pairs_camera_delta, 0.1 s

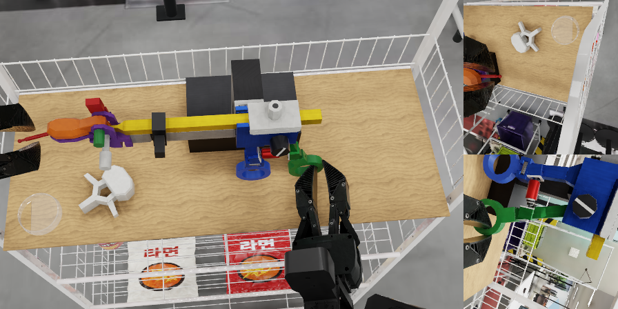R 126 22 762, 3 -83 56, 94 -17 -31, 8. L -233 -20 620, 23 -15 96, -25 -97 -9, 13. Camera 774, 0 -43 -90

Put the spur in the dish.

R: rotation rx=+0.0 ry=-0.1 rz=+0.0 grip=-8 | L: position x=+0 y=+0 z=+2 rotation rx=+0.0 ry=-0.4 rz=+0.2 grip=-13
